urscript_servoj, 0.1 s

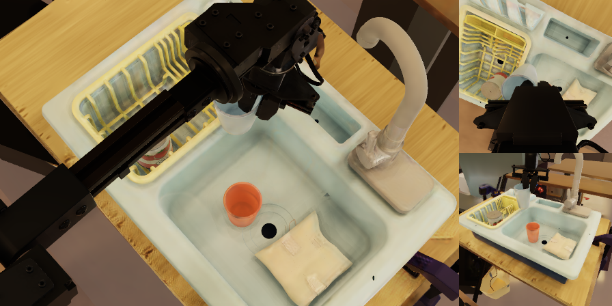R joints 0 9 -9 5 91 -23, 340 15 165, -4 9 -99, 37 -92 -10, 6. Camera 123 -168 733, 26 27 -93, 72 -70 0
servoj([0.0062, 0.1492, -0.1631, 0.0932, 1.5869, -0.4022])
rq_move(227)

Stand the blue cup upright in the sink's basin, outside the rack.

servoj([-0.0971, 0.1482, -0.0313, 0.0996, 1.4561, -0.4866])
rq_move(255)
